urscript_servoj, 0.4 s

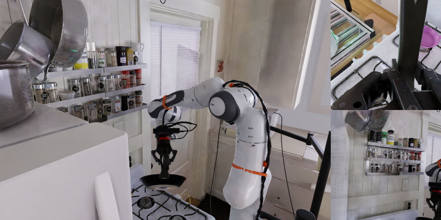R joints -8 3 -4 -119 27 78 28, 379 50 284, -53 58 -61, 73 69 2, 28. Camera -179 746 837, 60 -75 -28, -78 -62 0
servoj([-0.1458, 0.0569, -0.0701, -2.0750, 0.4759, 1.3541, 0.4901])
rq_move(176)

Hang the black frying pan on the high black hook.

servoj([-0.1391, 0.1428, -0.0458, -1.7479, 0.2865, 0.9841, 0.3317])
rq_move(255)
